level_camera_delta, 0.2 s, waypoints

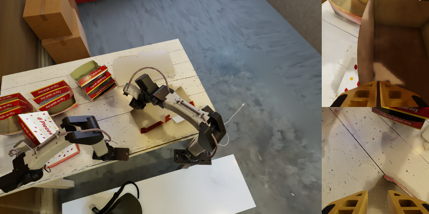R -132 768 427, -65 73 22, 34 1 94, 20. L -556 803 185, -49 59 64, 70 -17 69, 2. Camera 989, 1 89 46, 100 -2 0

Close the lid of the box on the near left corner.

R500500500500500500501 L469499476506480496499
